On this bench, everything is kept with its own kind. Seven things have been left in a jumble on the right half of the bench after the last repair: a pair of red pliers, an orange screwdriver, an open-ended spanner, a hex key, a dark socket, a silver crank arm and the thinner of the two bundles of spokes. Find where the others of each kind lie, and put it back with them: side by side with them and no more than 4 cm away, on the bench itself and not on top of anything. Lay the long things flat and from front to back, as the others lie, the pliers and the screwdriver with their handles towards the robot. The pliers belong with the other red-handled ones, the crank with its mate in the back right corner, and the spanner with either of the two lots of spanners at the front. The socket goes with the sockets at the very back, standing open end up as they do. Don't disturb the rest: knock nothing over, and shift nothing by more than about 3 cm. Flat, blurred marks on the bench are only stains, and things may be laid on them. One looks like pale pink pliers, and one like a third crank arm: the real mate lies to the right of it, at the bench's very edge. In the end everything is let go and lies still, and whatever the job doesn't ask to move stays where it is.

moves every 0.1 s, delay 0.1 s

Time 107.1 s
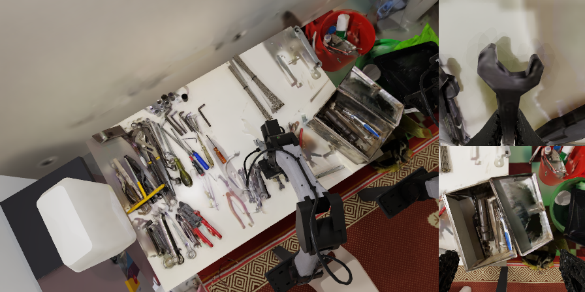C579 R635684327477591535585501553094 L548759278510598481589500545013

hold
hold
L501499499500500500514
L501499499500500500513
L501499499500500500511
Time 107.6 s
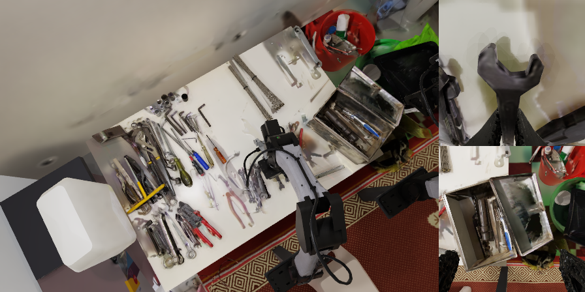C579 R635684327477591535585501553094 L547759278509598480589501545024

L503499501
L503481502504501500500
L502462504507501501500
L503449506510505501500
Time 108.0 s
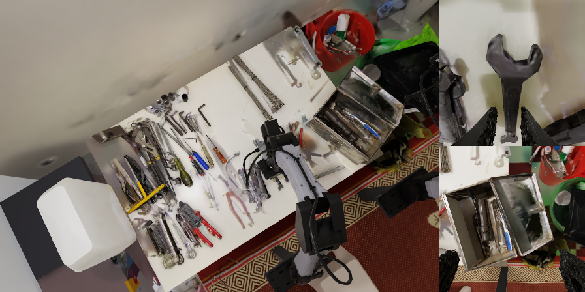C579 R635684327477591535585501553094 L547758278508598481589501545024

L503438508513509500500
L507439517522522501513
L511443525529535502513
L521454523531541504517
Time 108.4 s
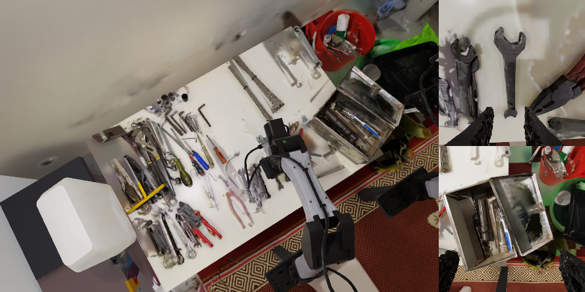C579 R635684327477591535585501553094 L547744280505600495594497534037

L529465519530542506511
L532485513523537505513
L531498513518532504507
L527505511512525503508
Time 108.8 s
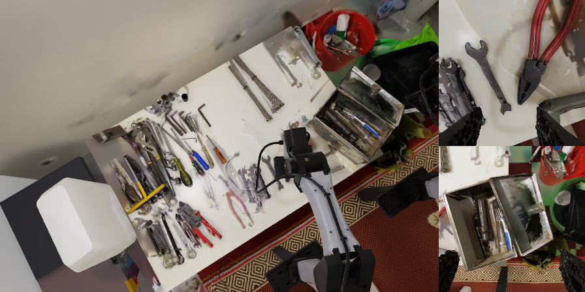C579 R635684327477591535585501553094 L556740280503599511600498499054

L525506509509520502500
L517497511509514502500
L509491513509509501500
L504487514509506501500
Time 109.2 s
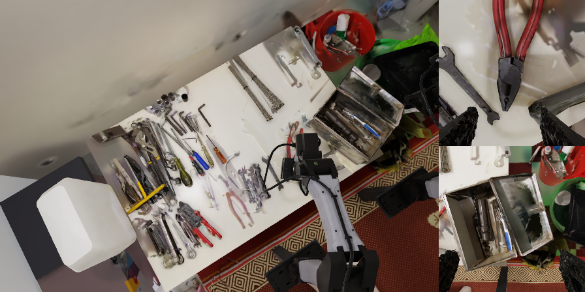C579 R635684327477591535585501553094 L562745279503599511599498486058

L502487513509505501500
L502487512508505501500
L502487511508505501500
L502488509507504500500
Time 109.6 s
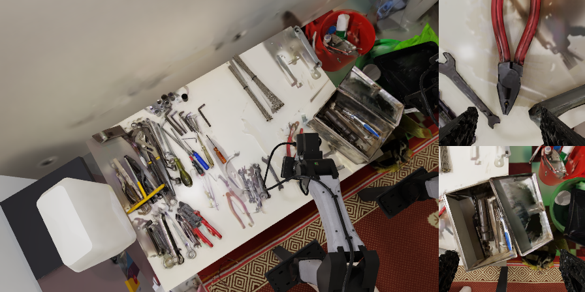C579 R635684327477591535585501553094 L562744281503599514599499484058

L502490507505502500500
L502495505503501500500
L502498503
L501499502
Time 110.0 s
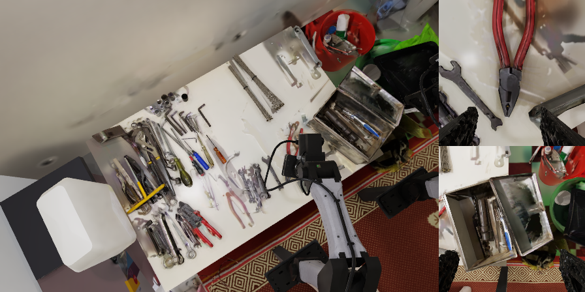C579 R635684327477591535585501553094 L562742282503598518598500481058

hold
hold
L500506511504501500500
L500512522507502500500
L501527520505502500500
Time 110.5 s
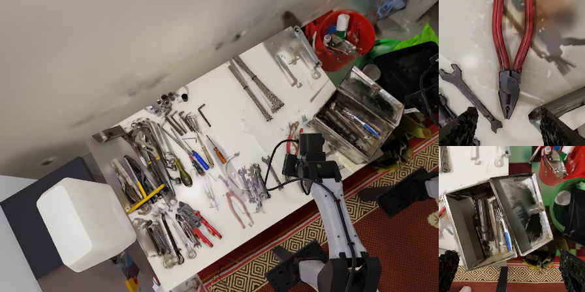C579 R635684327477591535585501553094 L562741285503597523598501481058

L501542511500502500500
L501550500495501499500
L501547495494501499500
L501536495495501499500
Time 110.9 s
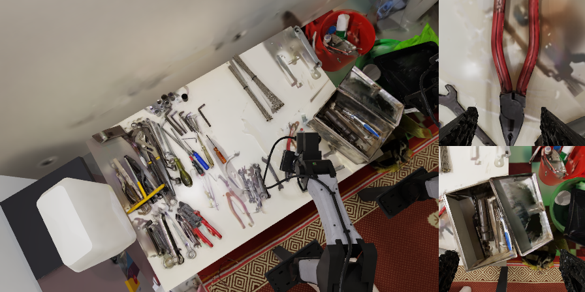C579 R635684327477591535585501553094 L562751287503597523598502479058

L501530494495500499500
L501523493495500499500
L501520492495500499500
L501516492495500499500
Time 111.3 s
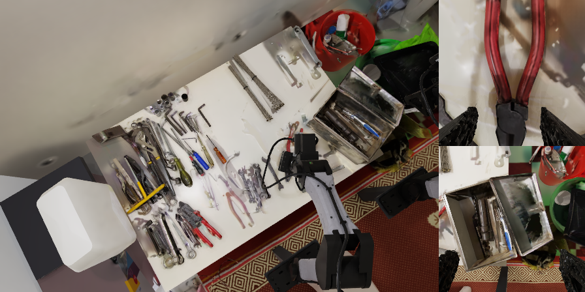C579 R635684327477591535585501553094 L562754288503597523598502479058

L501516492495500499500
L501516492495500499500
L501516492495500499500
L501514492495500499500
